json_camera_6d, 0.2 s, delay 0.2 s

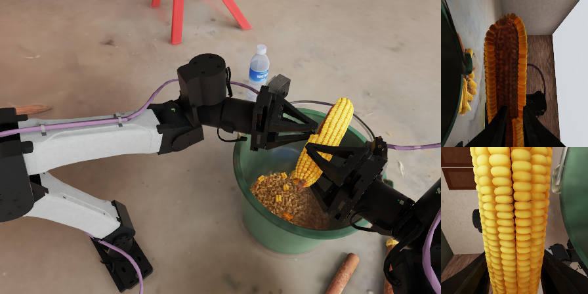R 141 20 442, -71 -53 46, 3 63 77, 46. L 144 -29 468, 95 21 -21, -4 -62 -79, 16. Camera 725, 1 -62 -79
{"right": {"position": [0.141, 0.020, 0.442], "rotation": [0.703, -0.565, 0.432, 0.034, 0.633, 0.774], "gripper": 0.046}, "left": {"position": [0.144, -0.029, 0.468], "rotation": [0.296, -0.758, 0.581, -0.035, -0.617, -0.786], "gripper": 0.016}}

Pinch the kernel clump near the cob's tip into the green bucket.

{"right": {"position": [0.158, 0.016, 0.445], "rotation": [0.748, -0.528, 0.402, 0.033, 0.635, 0.772], "gripper": 0.000}, "left": {"position": [0.136, -0.022, 0.471], "rotation": [0.304, -0.747, 0.591, -0.023, -0.626, -0.780], "gripper": 0.015}}
